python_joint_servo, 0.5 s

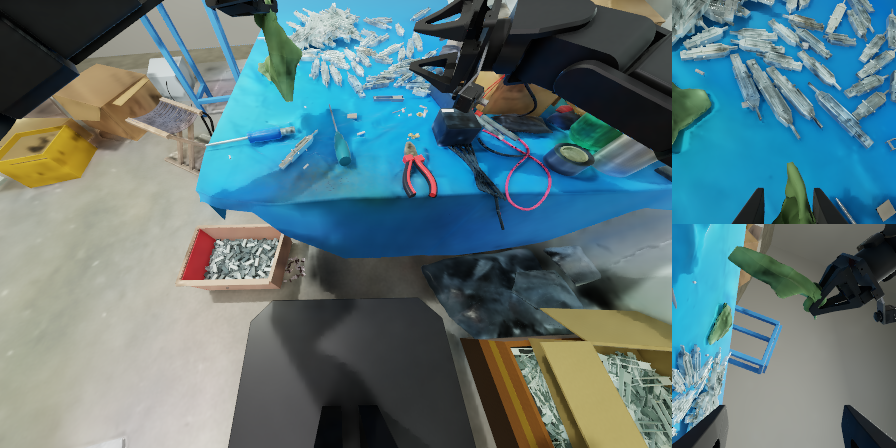R joints -70 52 67 -99 32 8 -27, 618 -118 174, 40 91 -13, -26 25 93, 55. L joints 87 -38 -74 84 91 22 -43, 750 145 198, 73 -44 -53, -41 -89 17, 23. Torso joints 254. Base. Camera 219 25 306, 48 0 -88, -2 -100 -1
right.servo_j([-1.222, 0.912, 1.162, -1.732, 0.556, 0.132, -0.468])
right.gripper.move(0.055)
left.servo_j([1.523, -0.662, -1.295, 1.471, 1.597, 0.390, -0.759])
left.gripper.move(0.023)
torso.move(0.254)
base.move(0.000, 0.000, 0.000)

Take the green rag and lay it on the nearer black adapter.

right.servo_j([-1.218, 0.912, 1.188, -1.728, 0.897, -0.082, -0.484])
left.servo_j([1.461, -0.661, -1.220, 1.539, 1.561, 0.273, -0.687])
left.gripper.move(0.000)
